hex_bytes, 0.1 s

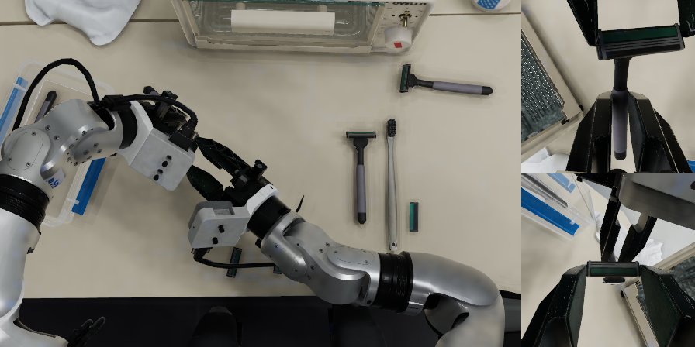R -105 739 146, -74 14 66, 39 -71 59, 38. L -133 759 194, 46 85 26, -56 51 -65, 11. Camera 842, -4 99 17, 100 4 0

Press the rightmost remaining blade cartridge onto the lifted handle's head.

8178027E07FD8097FCFFF800800800800800800FFF
